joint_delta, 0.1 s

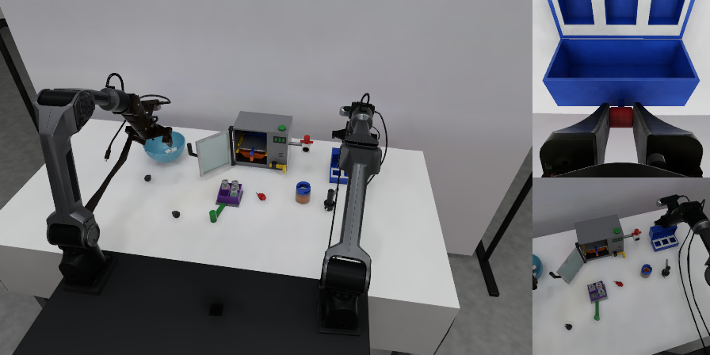R joints -9 152 -136 4 52 -8, 620 -324 104, 47 1 -88, -3 100 0, 20. L joints 0 110 -73 -1 29 1, 461 307 155, 46 -3 -89, -1 100 -4, 86. Camera -498 -229 888, 75 13 -65, 18 -98 0

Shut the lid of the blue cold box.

R499456576503466495496 L500500500500500500501
